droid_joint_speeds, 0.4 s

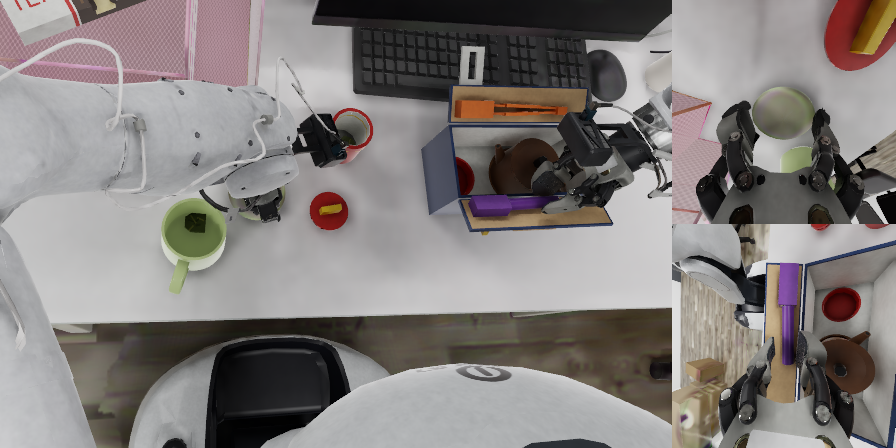R joints -151 73 74 -72 -45 -50 -74, 342 -290 135, -37 62 -69, 91 9 -41, 29. L joints -4 -68 38 -89 5 -1 -38, 380 88 13, 6 -16 -98, -94 -34 0, 77. Camera 151 189 851, 20 -24 -95, -4 -97 24

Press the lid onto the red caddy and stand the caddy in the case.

[0.00, 0.00, 0.00, 0.00, 0.00, 0.00, 0.00, 0.75, 0.00, 0.01, 0.00, 0.00, 0.01, -0.01, 0.01, 0.71]
